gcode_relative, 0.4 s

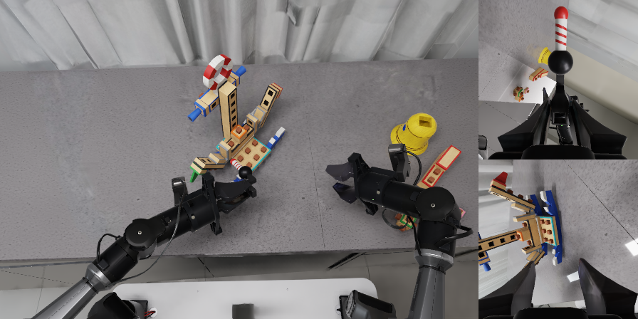R 274 -217 177, 51 57 -64, -52 -40 -76, 49. L 238 -12 211, 49 -84 -22, 47 4 88, 20. Camera -6 -8 888, 42 1 -91, -2 -100 -2

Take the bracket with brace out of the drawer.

T1 G91 G1 X10.1 Y-48.5 Z-13.1 A-9.0 B1.1 C-1.6 S49.8
T2 G91 G1 X0.0 Y0.0 Z0.0 A0.0 B0.0 C0.0 S0.0
